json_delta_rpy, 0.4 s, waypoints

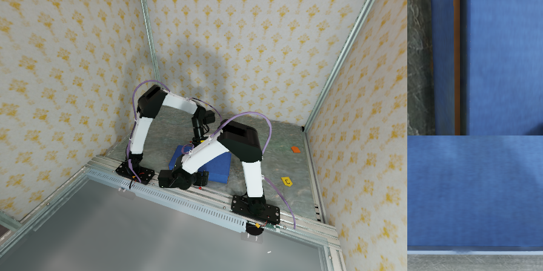R 59 -8 61, 74 8 -67, 12 -99 1, 86. L 223 11 59, -36 -30 -89, -90 -15 41, 85. Camera -395 -209 710, 73 25 -64, 32 -95 0

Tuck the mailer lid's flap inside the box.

{"right": {"position": {"x": -0.8, "y": -0.6, "z": 0.4}, "rotation": {"roll": 0.2, "pitch": -0.7, "yaw": 0.1}, "grip": 0.93}, "left": {"position": {"x": -3.8, "y": 5.0, "z": -12.0}, "rotation": {"roll": 1.5, "pitch": 2.1, "yaw": 0.3}, "grip": 0.93}}
